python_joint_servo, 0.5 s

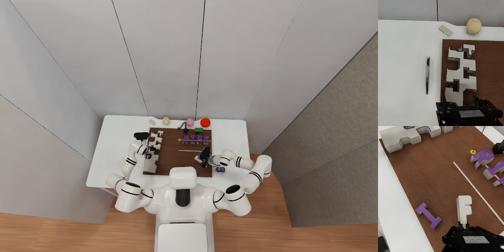R joints 43 77 -152 -101 54 44 12, 308 -120 74, 20 32 -93, 84 -54 0, 9. L joints -22 -103 98 97 -27 -87 -31, 386 267 107, 35 2 -94, 7 -100 0, 61. Camera -140 -18 1452, 48 0 -88, 3 -100 1
right.servo_j([0.748, 1.341, -2.645, -1.766, 0.942, 0.770, 0.218])
right.gripper.move(0.009)
left.servo_j([-0.376, -1.795, 1.717, 1.697, -0.467, -1.524, -0.542])
left.gripper.move(0.061)

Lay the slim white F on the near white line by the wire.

right.servo_j([0.793, 1.667, -2.547, -1.693, 0.626, 1.080, 0.716])
right.gripper.move(0.000)
left.gripper.move(0.062)
